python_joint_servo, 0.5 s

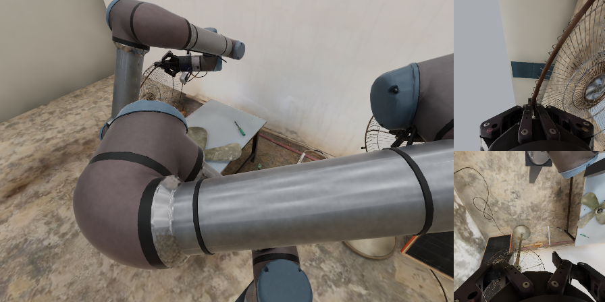R joints 46 -126 111 -93 -71 -41, 368 -360 1234, 45 1 -89, 0 100 1, 88. L joints 99 -63 87 -26 -39 88, 327 700 1106, -75 66 -1, 4 4 -100, 4. Camera -160 -294 1580, 48 50 -72, 72 -70 0
right.servo_j([0.796, -2.207, 1.940, -1.630, -1.245, -0.711])
right.gripper.move(0.088)
left.servo_j([1.729, -1.093, 1.526, -0.455, -0.681, 1.542])
left.gripper.move(0.004)

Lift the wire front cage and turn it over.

left.servo_j([1.638, -1.152, 1.662, -0.479, -0.689, 1.453])
left.gripper.move(0.016)
